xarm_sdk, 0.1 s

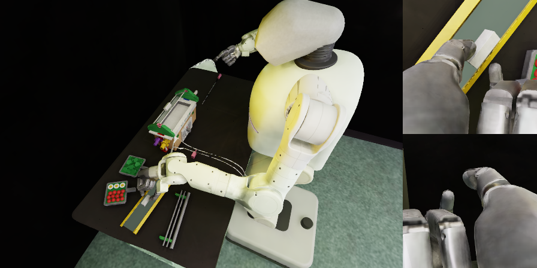R 443 -420 216, 36 92 14, -51 7 86, 24, tips -31 -80 198, -27 -108 197, -15 -76 100, 4 -80 92, 22 -87 79. L 483 419 34, 9 64 -76, 99 -14 -1, 30, tips -34 85 195, -33 122 194, -12 79 98, 5 80 91, 24 86 80. Camera 148 690 863, 22 -61 -76, -94 -34 0
right.set_servo_cartesian([442.8, -420.0, 215.8, 80.7, 29.6, 153.9])
right.set_gripper_position(210)
right.move_thumb(-31.1, -80.4, 198.3)
right.move_index(-27.0, -107.7, 197.4)
right.move_middle(-15.5, -75.8, 99.6)
right.move_ring(3.7, -80.2, 92.2)
right.move_little(22.1, -87.1, 79.2)
left.set_servo_cartesian([483.4, 419.5, 33.5, -179.4, -40.1, 81.4])
left.set_gripper_position(271)
left.move_thumb(-34.3, 84.9, 194.9)
left.move_index(-32.7, 122.3, 194.1)
left.move_middle(-12.2, 79.2, 97.7)
left.move_ring(5.3, 80.2, 91.3)
left.move_little(24.5, 85.7, 80.5)

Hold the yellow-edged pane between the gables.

right.set_servo_cartesian([442.6, -419.8, 215.8, 80.9, 29.6, 154.0])
right.set_gripper_position(236)
right.move_thumb(-30.8, -81.2, 197.9)
right.move_index(-26.7, -107.0, 197.1)
right.move_little(22.0, -87.3, 79.1)
left.set_servo_cartesian([483.5, 422.6, 30.5, -179.5, -40.1, 81.5])
left.set_gripper_position(280)
left.move_thumb(-34.1, 85.3, 194.7)
left.move_middle(-12.3, 79.3, 97.6)
left.move_ring(5.3, 80.3, 91.1)
